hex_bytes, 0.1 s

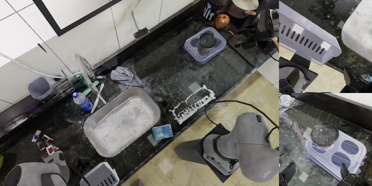R 545 799 585, -63 75 20, 33 2 95, 88. L -224 821 -113, 33 94 -10, 31 0 95, 88. Camera 1027, 0 95 32, 100 0 0

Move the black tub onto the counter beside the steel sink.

7F480B87F8027F87FB000800800800800800800007
